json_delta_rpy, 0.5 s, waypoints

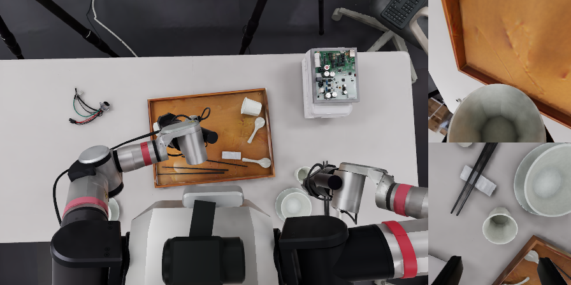R 104 -365 155, 0 0 -100, -54 84 0, 79. L 293 154 105, 27 48 -84, -87 -25 -42, 58. Camera 187 -27 1106, 5 0 -100, -2 -100 0

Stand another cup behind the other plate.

{"right": {"position": {"x": -0.1, "y": 0.0, "z": 0.0}, "grip": 0.91}, "left": {"position": {"x": -92.6, "y": 108.6, "z": -1.6}, "rotation": {"roll": -25.9, "pitch": -30.7, "yaw": 57.4}, "grip": 0.49}}
